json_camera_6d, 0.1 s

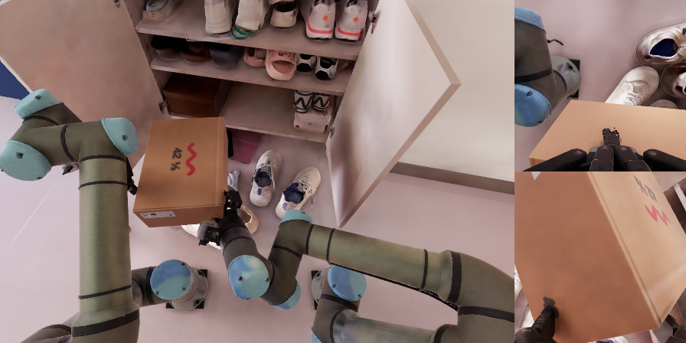R -104 103 772, -30 -36 88, 34 -91 -25, 88. L -357 54 752, 32 62 72, -7 -74 67, 0. Camera 1063, 0 -53 -85
{"right": {"position": [-0.104, 0.103, 0.772], "rotation": [-0.893, -0.223, -0.392, 0.338, -0.906, -0.255], "gripper": 0.088}, "left": {"position": [-0.357, 0.054, 0.752], "rotation": [-0.946, 0.258, 0.195, -0.065, -0.742, 0.667], "gripper": 0.000}}

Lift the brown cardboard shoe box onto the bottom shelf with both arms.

{"right": {"position": [-0.099, 0.101, 0.778], "rotation": [-0.890, -0.246, -0.383, 0.358, -0.898, -0.255], "gripper": 0.088}, "left": {"position": [-0.346, 0.043, 0.761], "rotation": [-0.946, 0.233, 0.224, -0.033, -0.758, 0.651], "gripper": 0.000}}
